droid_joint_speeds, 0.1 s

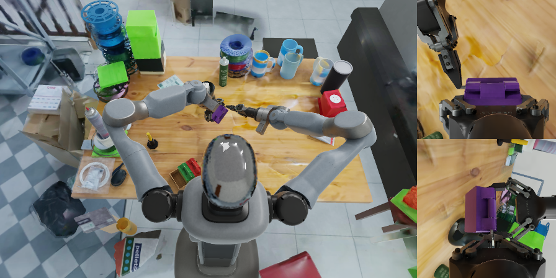R joints -128 -46 65 98 -18 4 26, 581 -40 185, 50 80 -34, -13 46 88, 5. L joints 134 59 -94 -88 -23 7 47, 570 4 132, 23 -37 -90, -69 58 -42, 94. Camera -190 39 1229, 48 2 -88, 2 -100 -1

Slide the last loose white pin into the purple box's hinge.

[0.00, 0.01, -0.01, 0.00, 0.01, -0.01, -0.02, 0.84, 0.00, 0.00, 0.01, 0.00, 0.00, 0.00, 0.00, 0.49]
